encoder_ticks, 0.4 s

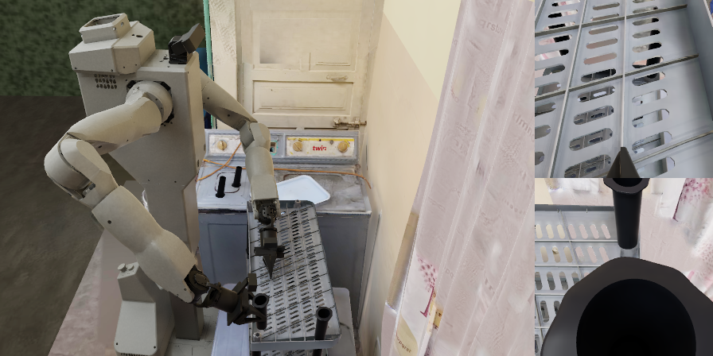R joints -23 -108 68 93 -94 12 21, 454 -699 636, 82 15 -55, 18 -98 0, 31. L joints 52 -4 -88 -72 51 27 3, 454 -444 524, 14 -82 -56, -98 -17 1, 0. Camera 567 -1598 1704, -9 82 -56, 99 11 0
1782,820,2823,3110,980,2185,2289,31,2644,2007,1042,1230,2634,2352,2082,0

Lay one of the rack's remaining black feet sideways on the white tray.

1786,814,2814,3174,1077,2230,2249,0,2654,1999,1059,1218,2646,2396,2070,0
